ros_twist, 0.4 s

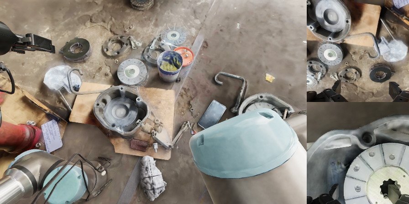R 246 -521 42, 13 -15 -98, 78 63 0, 87. L 377 364 397, 48 0 -88, -2 100 -1, 88. Camera 78 5 744, 37 4 -93, 3 -100 -3

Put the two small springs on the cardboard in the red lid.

right_twist: {linear: {x: -0.003, y: 0.002, z: 0.014}, angular: {x: 0.00, y: 0.00, z: 0.00}}
right_gripper: {position: 0.087}
left_twist: {linear: {x: 0.010, y: -0.002, z: -0.017}, angular: {x: 0.00, y: 0.03, z: 0.00}}
left_gripper: {position: 0.050}
